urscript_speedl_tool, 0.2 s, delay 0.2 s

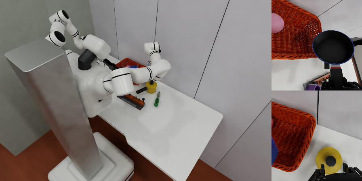R 120 887 994, 7 97 25, 96 0 -29, 49. L -132 848 1025, 75 59 -29, 39 -75 -53, 28. Camera 1027, 0 72 70, 100 0 0

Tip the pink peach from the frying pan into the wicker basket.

speedl(in_tool([0.000, 0.000, 0.000, 0.00, 0.00, 0.00]), a=5) # right
rq_move(50) # right
speedl(in_tool([-0.073, 0.008, 0.018, -0.06, -0.21, 0.68]), a=5) # left
rq_move(255) # left
